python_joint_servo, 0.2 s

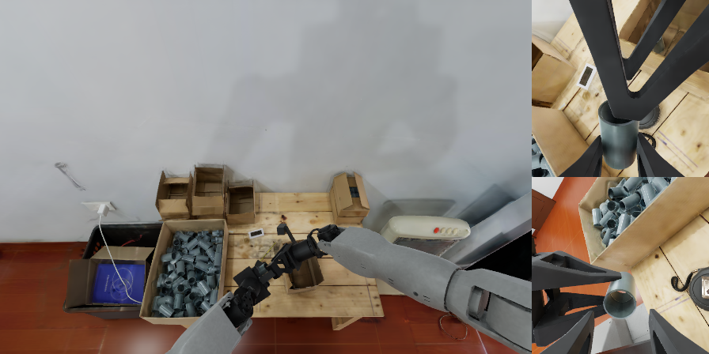R joints -35 -31 80 68 -60 -27 42, 442 31 233, -19 82 -55, 67 -30 -68, 42. L joints -8 28 -41 -94 -7 30 -3, 421 75 211, 65 -25 -72, -68 -62 -39, 26. Torso joints -30. Base. Camera 159 60 1084, 60 -1 -80, 0 -100 1
right.servo_j([-0.614, -0.535, 1.392, 1.180, -1.048, -0.464, 0.724])
right.gripper.move(0.042)
left.servo_j([-0.138, 0.495, -0.718, -1.637, -0.115, 0.518, -0.048])
left.gripper.move(0.026)
torso.move(-0.030)
base.move(0.000, 0.000, 0.000)

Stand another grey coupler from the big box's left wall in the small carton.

right.servo_j([-0.610, -0.507, 1.396, 1.158, -1.046, -0.458, 0.719])
left.gripper.move(0.019)
